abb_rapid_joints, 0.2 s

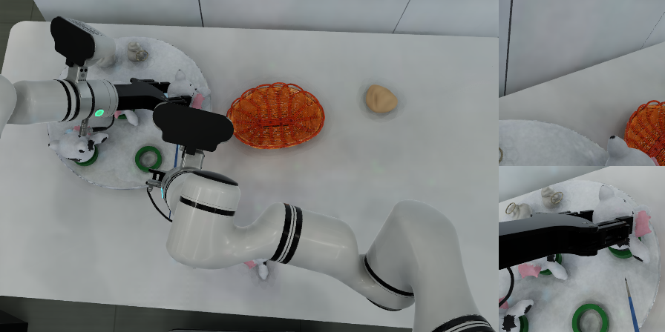R joints 75 127 -115 -73 -151 -83 266, 356 120 161, 37 25 -90, -11 -95 -30, 3. L joints -44 -102 77 44 110 68 -138, 507 130 152, 37 -60 -71, -61 -73 30, 47. Camera 148 -3 925, 29 0 -96, 1 -100 0
T_ROB_R: MoveAbsJ [75.1,127.0,-115.0,-73.4,-151.3,-83.0,266.5], vmax, fine, tool0;
T_ROB_R: g_MoveTo 2.7;
T_ROB_L: MoveAbsJ [-44.5,-102.5,77.5,44.3,110.5,68.0,-137.9], vmax, fine, tool0;
T_ROB_L: g_MoveTo 47.0;

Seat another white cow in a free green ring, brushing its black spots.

T_ROB_R: MoveAbsJ [76.0,125.0,-116.1,-72.0,-150.0,-80.9,267.2], vmax, fine, tool0;
T_ROB_R: g_MoveTo 0.0;
T_ROB_L: MoveAbsJ [-44.5,-102.6,77.4,44.3,110.3,67.9,-137.7], vmax, fine, tool0;
T_ROB_L: g_MoveTo 2.0;
